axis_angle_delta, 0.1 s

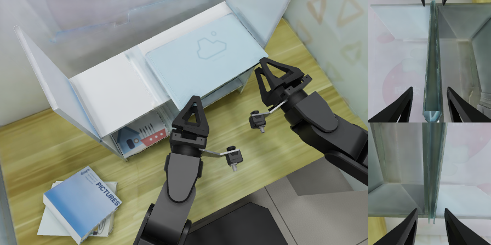R 496 -227 244, 99 16 0, 0 2 100, 37. L 473 -49 254, 81 -58 0, 1 1 -100, 47. Camera 310 53 704, 30 -14 -94, -43 -90 0

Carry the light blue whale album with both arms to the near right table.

right position: 1.5 0.5 0.3; rotation: 1.00 0.05 0.07 0.9; gripper: 3.7
left position: 1.0 0.1 0.1; rotation: -0.85 0.53 0.07 0.9; gripper: 4.7
